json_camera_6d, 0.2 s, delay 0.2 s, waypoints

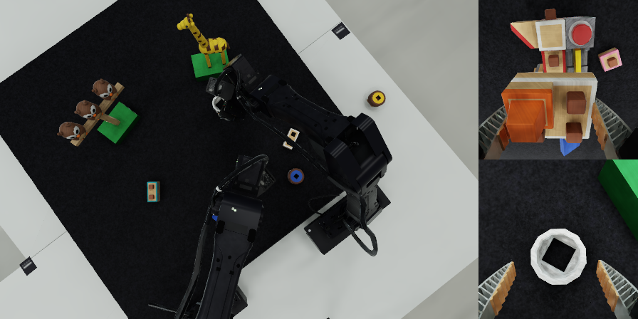R -41 -179 789, -50 -6 87, 29 -95 10, 77. L -7 97 675, -5 3 100, 63 78 1, 63. Camera 833, 0 -6 -100
{"right": {"position": [-0.041, -0.179, 0.789], "rotation": [-0.820, -0.296, -0.490, 0.285, -0.953, 0.099], "gripper": 0.077}, "left": {"position": [-0.007, 0.097, 0.675], "rotation": [0.778, -0.626, 0.054, 0.627, 0.779, 0.011], "gripper": 0.063}}

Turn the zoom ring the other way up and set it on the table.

{"right": {"position": [-0.042, -0.179, 0.788], "rotation": [-0.822, -0.290, -0.489, 0.282, -0.955, 0.092], "gripper": 0.077}, "left": {"position": [0.001, 0.099, 0.707], "rotation": [0.778, -0.627, 0.035, 0.628, 0.778, -0.023], "gripper": 0.043}}
